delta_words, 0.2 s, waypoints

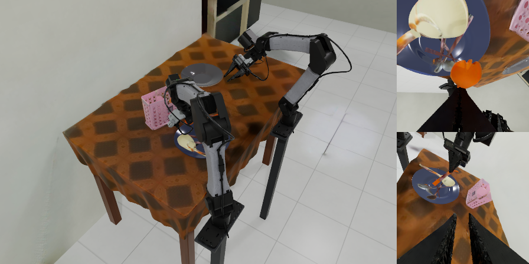R 125 762 1164, -76 47 -46, -65 -52 55, 24. L -6 842 983, 36 85 39, -39 -25 89, 1. Camera 983, 0 68 73, 100 0 0

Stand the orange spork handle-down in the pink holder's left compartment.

R right 0 tipaway 0 L left 1 up 6 away 1 tipaway 1 cw 1 tipleft 1 close 1
